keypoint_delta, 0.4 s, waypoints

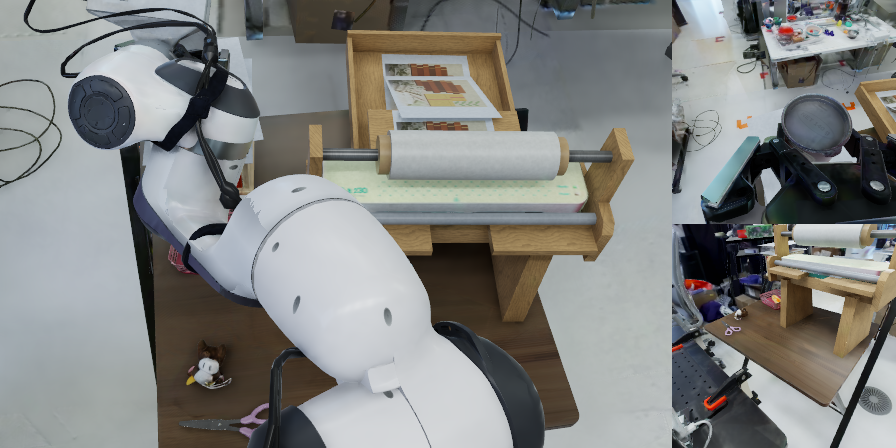R -159 739 743, 7 57 82, 100 1 -9, 64. Camera 1093, 5 84 54, 100 -6 0

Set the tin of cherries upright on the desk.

R517490356539503495459502503
